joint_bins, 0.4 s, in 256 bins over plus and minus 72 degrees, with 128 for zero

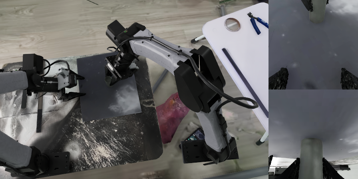R joints 38 134 105 -59 -37 95, 290 52 38, -36 49 -79, -83 -55 4, 27. L joints 1 109 44 -18 57 82, 282 169 14, 6 -85 -53, -100 -8 1, 67. Camera 55 2 727, 27 -6 -96, -7 -100 4

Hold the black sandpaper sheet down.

118 118 112 127 127 119 0 128 128 128 128 128 128 183
